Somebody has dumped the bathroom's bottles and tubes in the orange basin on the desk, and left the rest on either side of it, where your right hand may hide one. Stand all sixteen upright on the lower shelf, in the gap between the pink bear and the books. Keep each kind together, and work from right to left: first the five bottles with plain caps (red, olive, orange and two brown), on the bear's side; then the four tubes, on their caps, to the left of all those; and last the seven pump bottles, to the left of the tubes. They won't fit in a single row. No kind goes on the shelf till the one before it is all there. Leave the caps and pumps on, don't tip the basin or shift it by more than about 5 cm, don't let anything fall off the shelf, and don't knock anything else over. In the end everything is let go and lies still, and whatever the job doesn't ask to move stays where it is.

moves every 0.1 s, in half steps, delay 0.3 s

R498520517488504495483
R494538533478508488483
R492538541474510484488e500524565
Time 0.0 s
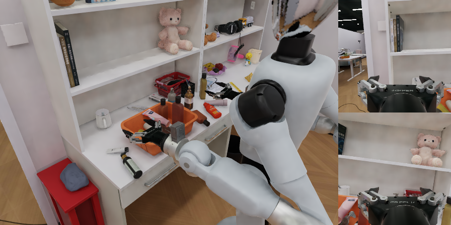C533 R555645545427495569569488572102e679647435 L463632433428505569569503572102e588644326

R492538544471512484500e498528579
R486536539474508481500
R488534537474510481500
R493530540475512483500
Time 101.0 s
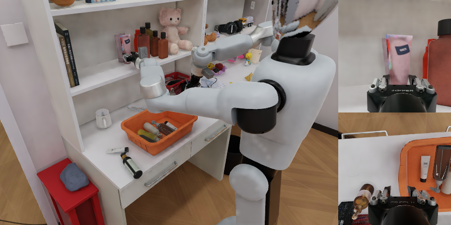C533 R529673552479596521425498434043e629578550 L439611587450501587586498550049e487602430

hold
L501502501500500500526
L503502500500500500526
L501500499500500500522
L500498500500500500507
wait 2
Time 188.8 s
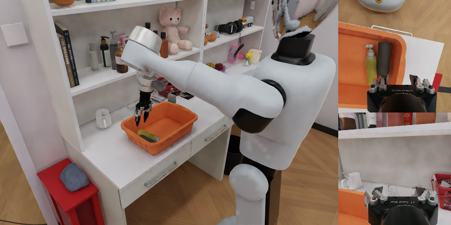C533 R510670577414522547548502588084e657612539 L467671487483598495446486417055e479555411

R535544518 L523520534e503530527
R535546518504500498500 L520518532503498503500e501534520
R532544513 L523520537
R536556517 L533522538
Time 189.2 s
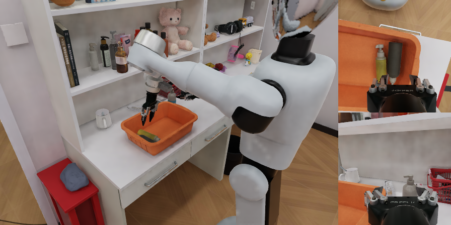C533 R517678581413520545547502588084e658613538 L473676496481598495445485418055e481560419

R522534509500498500500e507518490 L515512525
R516528506e507518490 L508510518501498501500
R516526506 L511512518e499526510
R516526506 L515512519e499530510
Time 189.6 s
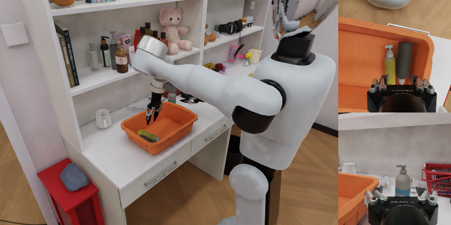C533 R522685583412519544545501589084e659615537 L478679502480598497446486417055e483565424

R513522504501498499500 L513510515501500501500
R509516502 L508506512
R509516502 L508506510
R507516501e504516490 L508508510
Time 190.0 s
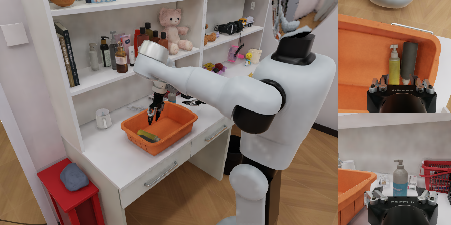C533 R525689585412518544545500589084e660617536 L479681506479598497447486416055e483569427

R508518500e505518488 L508506512
R509518502 L509506511e499518504
R506512503 L506504508e497518500
R503508500 L503504503
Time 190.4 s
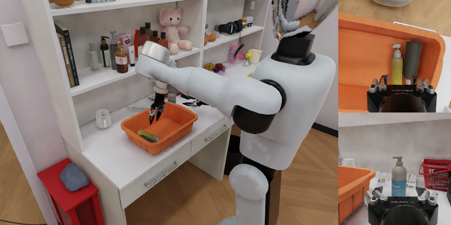C533 R526691585412518544545500590084e661618535 L481683508478598497446486417055e484570429

hold
hold
hold
hold
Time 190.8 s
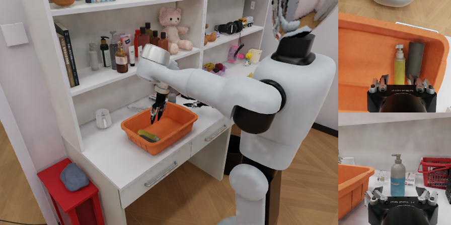C533 R527692586412519544545500589084e661619534 L482683509478598498446486417055e484572429

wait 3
L485526505
L471550511501502501500
L475546507
L482540505e499542501
L482546508e499550501
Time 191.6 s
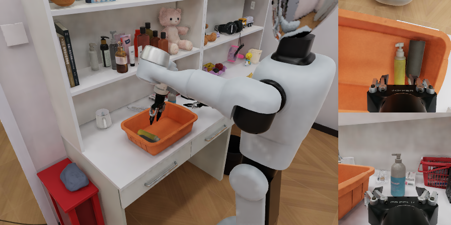C533 R527693585412519544545500589084e661620534 L479688510478598498446486417055e484575430

L489550501
L490540502
L494530503
L499528499e498534496
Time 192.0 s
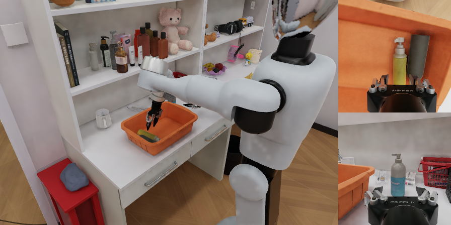C533 R527693585412519544545500589084e661620534 L475697510478597498446486417055e484583431

L497520500e498532493
L501520499
L497516500
L497516500
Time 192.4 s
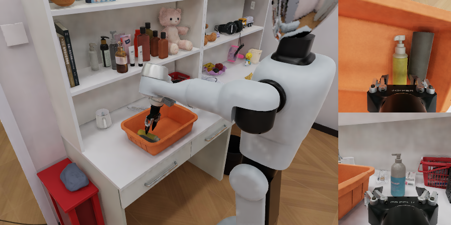C533 R527693585412519544545500589084e661620534 L474702511478597498446486417055e485588431

L497516500
L499516501e501526496
L499518501e500530494
L501518499
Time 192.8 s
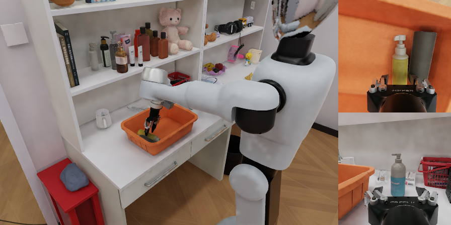C533 R527693585412519544545500589084e661620534 L473705510478597498446486417055e485592430

L497516500
L497516500
L500510500500500500464
L501504501500502500464
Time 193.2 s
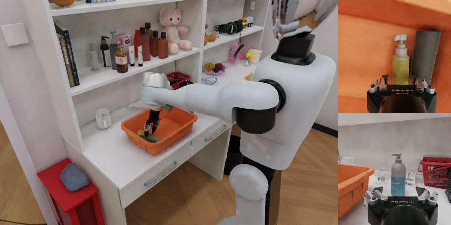C533 R527693585412519544545500589084e661620534 L472709510478597498446486417055e485596430

L503500503500502500473
L503500503500500500478
L503500503500500500478
L503500503500500500478
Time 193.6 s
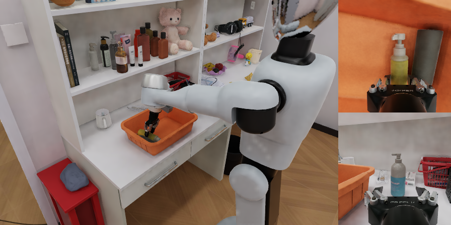C533 R527693585412519544545500589084e661620534 L472710510478597498446486417041e485597430

L503488500
L503478500
L501454501e488490486
L503438503e485482484
L506420505
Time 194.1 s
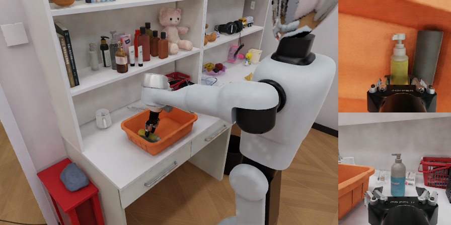C533 R527693585412519544545500589084e661620534 L473708510478597498446486417041e485595430

L509410505
L504440504
L503480503
L503502497
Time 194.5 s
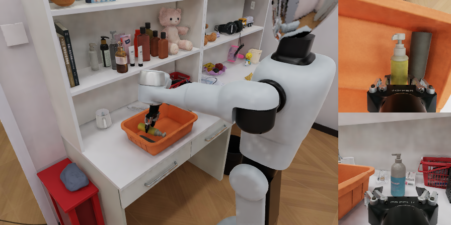C533 R527693585412519544545500589084e661620534 L473694510478597498447486417041e483591427

hold
hold
hold
hold
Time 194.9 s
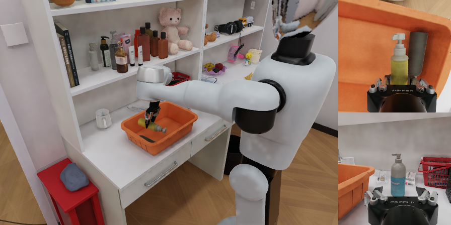C533 R527693585412519544545500589084e661620534 L473691511478597498446486417041e481588425

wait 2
L493486499505492491490
L486472498512484484490
L472458501516476482490
L476454503519472479490
L478454504519472479490
L473454500520472481490e476478449
L478454504520474481490e479478449
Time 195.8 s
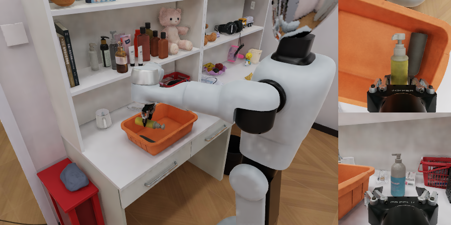C533 R527693585412519544545500589084e661620534 L470685510491599506459501409041e477586418

L474452498519474479490
L477454501519472479490
L475452501519472479490
L479452502520474478490
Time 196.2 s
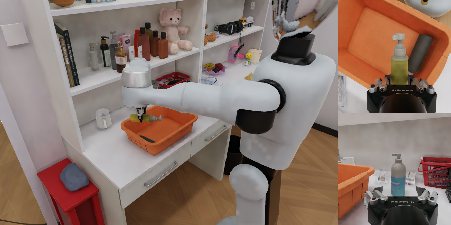C533 R527693585412519544545500589084e661620534 L465676509504598518479519404041e472584407

L475452501520472481490
L476456500519472479490
L480454501520474478490
L476454500519472479490
